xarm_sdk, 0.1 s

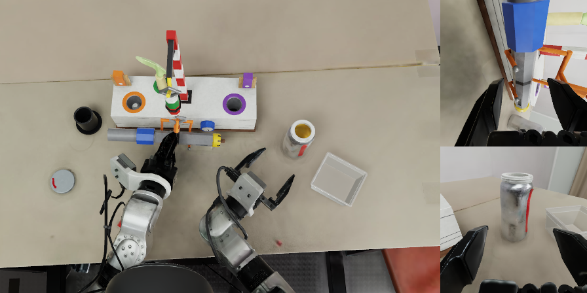R 302 -159 66, 73 -68 -6, -69 -73 -1, 73. L 335 43 85, 88 -23 -42, 40 -13 91, 49. Camera 79 -54 924, 29 0 -96, 1 -100 0
right.set_servo_cartesian([302.1, -159.5, 66.4, -173.6, -86.6, -49.7])
right.set_gripper_position(724)
left.set_servo_cartesian([335.3, 43.5, 84.7, 115.1, -1.1, 74.5])
left.set_gripper_position(490)

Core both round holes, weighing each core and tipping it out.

right.set_gripper_position(730)
left.set_servo_cartesian([345.0, 41.8, 78.0, 114.9, 0.2, 74.8])
